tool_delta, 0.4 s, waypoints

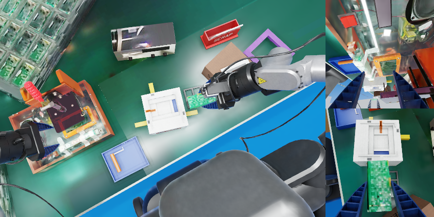R 149 929 187, -55 82 -12, -23 -1 97, 48. L -374 911 51, 39 90 22, -37 -7 93, 57. Camera 1071, 0 99 16, 100 0 0

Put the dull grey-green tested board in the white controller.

R500500500500500500457 L500520539501493486501
